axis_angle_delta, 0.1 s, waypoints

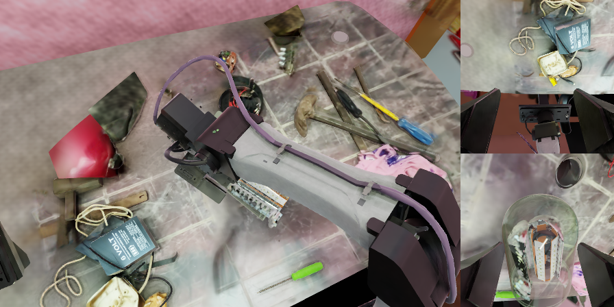R 363 -88 101, 36 -13 -92, 48 -82 30, 87. L 272 272 306, 45 -2 -89, 1 -100 2, 87. Camera 124 14 725, 39 -16 -91, -37 -93 0

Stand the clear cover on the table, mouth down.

right position: -0.8 -1.2 2.5; rotation: 0.35 -0.93 0.12 11.4; gripper: 7.4
left position: 0.0 0.0 0.0
